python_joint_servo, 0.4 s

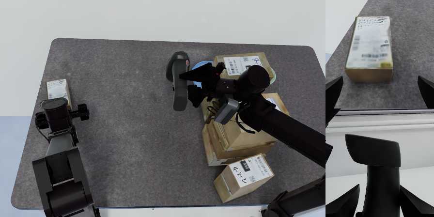R joints 34 89 70 35 -54 -74, 278 55 410, 1 99 17, 4 -17 99, 47. L joints 18 88 39 15 3 2, 400 418 95, 80 20 -57, 24 -97 -1, 90. Camera -116 189 911, 53 -14 -84, -8 -99 11
right.servo_j([0.597, 1.547, 1.227, 0.609, -0.940, -1.297])
right.gripper.move(0.047)
left.servo_j([0.313, 1.535, 0.684, 0.264, 0.060, 0.039])
left.gripper.move(0.090)

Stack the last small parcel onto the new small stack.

right.gripper.move(0.002)
left.servo_j([0.337, 1.575, 0.715, 0.276, 0.063, 0.040])
